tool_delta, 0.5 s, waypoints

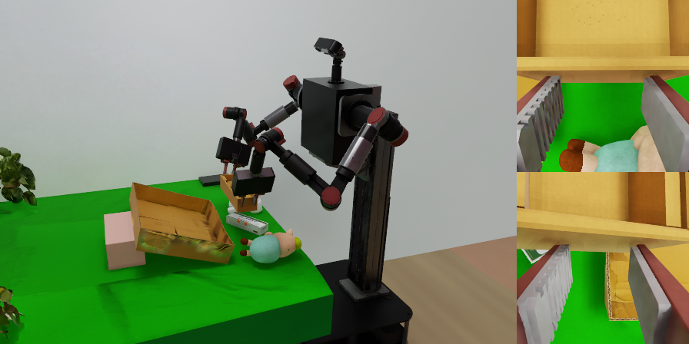R -130 707 1874, -21 81 -55, -87 -42 -28, 28. L -37 703 1596, -15 88 44, 95 1 31, 39. Camera 905, 0 34 94, 100 0 0

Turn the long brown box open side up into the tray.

R504498499489492495501 L504502500511492506499
